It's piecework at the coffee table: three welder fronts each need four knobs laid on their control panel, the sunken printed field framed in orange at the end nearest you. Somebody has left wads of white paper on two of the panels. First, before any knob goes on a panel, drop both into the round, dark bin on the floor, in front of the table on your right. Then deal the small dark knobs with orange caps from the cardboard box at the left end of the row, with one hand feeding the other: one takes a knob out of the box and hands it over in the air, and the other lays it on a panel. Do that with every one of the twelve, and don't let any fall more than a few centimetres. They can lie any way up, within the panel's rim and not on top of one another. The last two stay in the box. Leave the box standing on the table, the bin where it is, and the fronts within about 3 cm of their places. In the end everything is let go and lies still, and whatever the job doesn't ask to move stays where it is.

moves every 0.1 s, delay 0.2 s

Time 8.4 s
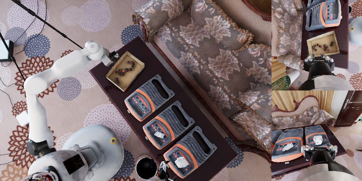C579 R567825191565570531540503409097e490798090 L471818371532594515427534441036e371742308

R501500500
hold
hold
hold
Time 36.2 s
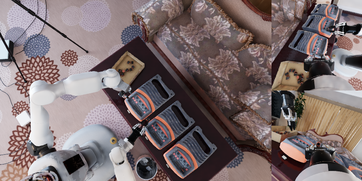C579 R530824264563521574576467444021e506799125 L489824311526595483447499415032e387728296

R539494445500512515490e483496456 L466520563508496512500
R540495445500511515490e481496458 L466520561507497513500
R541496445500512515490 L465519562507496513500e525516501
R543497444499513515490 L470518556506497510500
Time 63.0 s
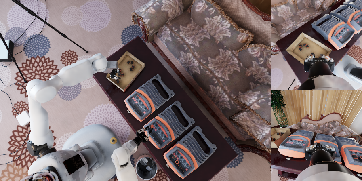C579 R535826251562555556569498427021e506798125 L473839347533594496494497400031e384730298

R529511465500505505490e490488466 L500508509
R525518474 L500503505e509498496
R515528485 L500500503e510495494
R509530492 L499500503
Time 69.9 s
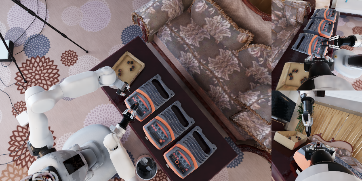C579 R512822292554516583580461455020e508800152 L489821312532593481435507424030e390719286

R532494450498515521490 L482518544518532509500
R532495450498515520490 L482519544518531508500e514515508
R533495449498515520490 L481519543517532509500e509514508
R533495451498515520490 L482519540516532508500
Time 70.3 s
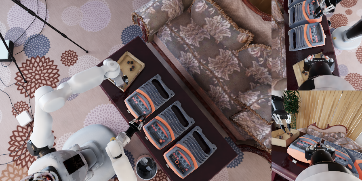C579 R524825270562539568577484439020e508801138 L480829330514599495407511466030e398724288

R534493451498515519490 L483519541517532508500
R533498457499512514490 L482519538514528508500
R532503462500509509490e494484467 L482521534512523507500e495513514
R524515472499504505490e493488470 L486519527507513504500e490515518
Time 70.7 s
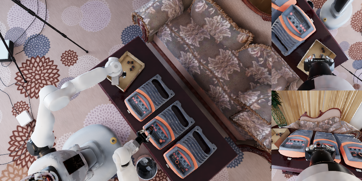C579 R537825251561558554566500425020e507797127 L474836346505599513401503513030e400728291

R521520478 L492517515501505501500
R513526488 L496509509
R508529494 L498502506
R504523499 L499500504e493506508
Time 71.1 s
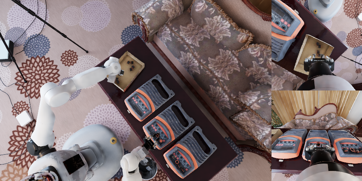C579 R545832242561560552564503423020e505795118 L470842354503598518403499524030e398732295

R503518499 L499500503e491507509
R502509500 L499501502
R500505499e500496499 L499500502
Re500495499 L498500503
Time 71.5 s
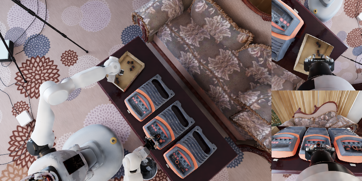C579 R546838242560561552563503423020e504797116 L470841354504598518403499524030e397733297

L497501503
L498501503
L498501503
L498501503
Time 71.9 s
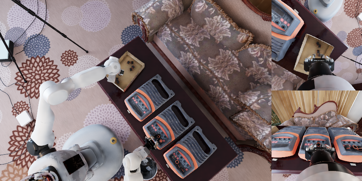C579 R546839242560561551563503423020e504796116 L470842354504598519403499524030e396733297

L498501503
L498500503
L498500503
L498500502
L498500502
L499500503
L499500502
L499500502
L498500502
L498500502
L499500502
L499500502
L498500502
R500500500500500500514 L498508501
R500500500500500500510 L497516500501502501500
R500500500500500500508 L497524500500503501500
L497527501500504501500e498516511
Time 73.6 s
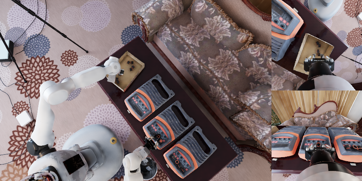C579 R546839242560561551563503423028e504796116 L470844354504598519403499525030e396735298

R498494498 L497525503e497517512
R495488496 L500521502
R491480497501500499510 L501514502
R488475499501500499510e501485500 L501510503
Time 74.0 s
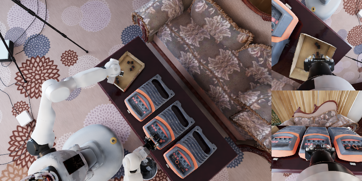C579 R545838241560562551563503423029e504795116 L469854355504598519404498529030e396739301

R484476505501499499508e504485507 L501504503501500500479
R484479510 L500502503501500500479e496505505
R478484519500496495500 L500500502501500500484e494505505
R475484525501494491500 L499501501500500500491
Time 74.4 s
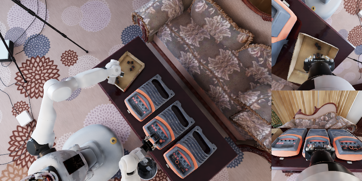C579 R539829242560561552563503423039e505791118 L470856355504598519404498529019e397741302

R470489532502491487500 L498490499500500500491
R468492536502489485500 L497480498500500500491
R465498539502487485500 L501470493500499500490
R466498540502487484500 L503467487499498500490
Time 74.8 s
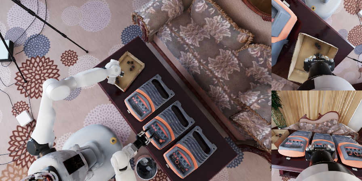C579 R529822254564547561571493430039e508792127 L469852355504598520404498529019e395740302

R465501540502487484500 L509467478495490497490e490491498
R465500541502487484500 L513469473491482495490e490495501
R466501540501488484500 L516474466486474493490
R468500540502488484500 L519474465485469492490
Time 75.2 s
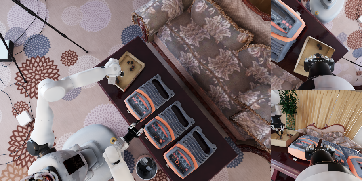C579 R516819271561529574579477444039e509794139 L471840346504599513401502514019e392736300

R470500540502489484500e498512531 L521477463485468492490
R472501538501490485500e497512530 L522479462484468492490
R475502533500492490500 L521482459484468493490
R480501527500495493500 L520482459484468493490
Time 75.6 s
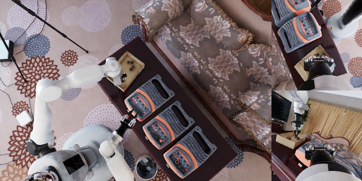C579 R503816288553512584580460456039e509797151 L480831330515599494407512466019e388734301

R487499520501498496500 L521482457484469492490
R491499514 L520483458484469492490
R497499507 L519485459486474493490
R499500503 L518486460488479495490
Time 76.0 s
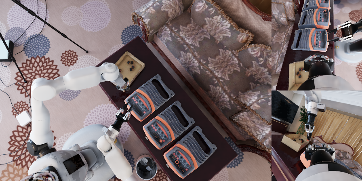C579 R496816297549508587579455459039e508798159 L490823314532593483435508424019e383733301

L513489469493488497490e498488492
L509491477497495499490e506481486
L504496490
L501500497
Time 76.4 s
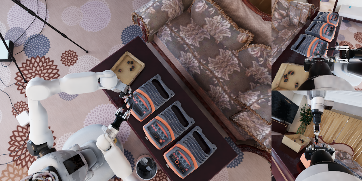C579 R496816297549509587579455459039e507799161 L497818301540589480452502412019e379731301

hold
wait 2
R505503509
R511505518
R513505520 Le504488490
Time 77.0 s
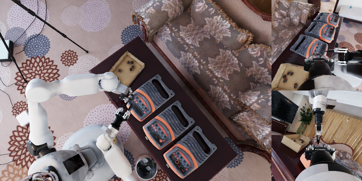C579 R496816298549509587579455459039e507799162 L497818300540589480453502412019e381728298

R512504518 Le506485487
R506502510500500500469 L499499502
R502501503500500500469
R500500500500500500477
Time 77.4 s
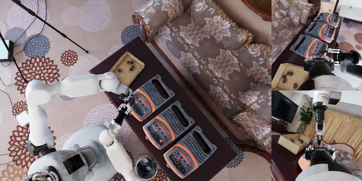C579 R500818305550509586579455459031e506799165 L497818300540590480453501412019e382726296

R500499500500500500488
R500499500500500500488
R500500500500500500488
L500500500500501500514
L500500500500501500513
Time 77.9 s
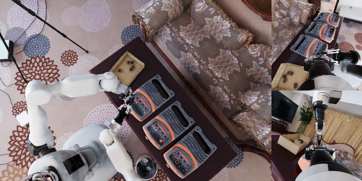C579 R500818305549509586580455459021e506799165 L497818300540589480453501412019e382725295

R505505496 L496496505500500500510e500491492
R509510491 L492493510e497488490
R520511474499503504490 L485500528502499502500
R527509461498506509490 L481511543502499504500
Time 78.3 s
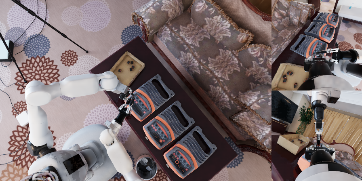C579 R502819304550508586579455459021e507799162 L495817301540589480452501412030e382724295

R532502451497511517490e503511458 L476521557505497510500
R532498448497515522490e501513463 L475525563506495514500
R531494447498517524490 L476524564507495516500
R532494448497517524490 L475524566508495516500e539516498
